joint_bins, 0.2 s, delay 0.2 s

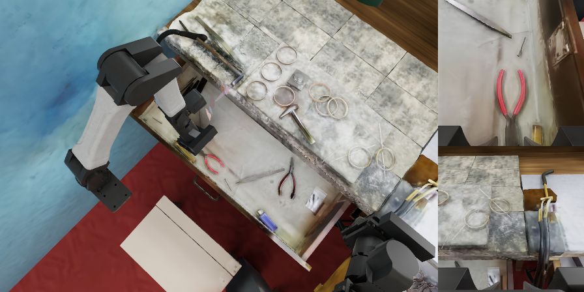R joints 8 79 35 9 6 5, 360 -266 70, 82 1 -57, 1 -100 -1, 31. L joints -5 138 47 3 40 83, 265 209 -187, -3 -64 -77, -100 -1 5, 34. Camera 149 -7 755, 18 17 -97, 68 -74 -1

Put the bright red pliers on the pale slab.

128 128 128 128 128 128 106 128 129 128 127 128 129 117
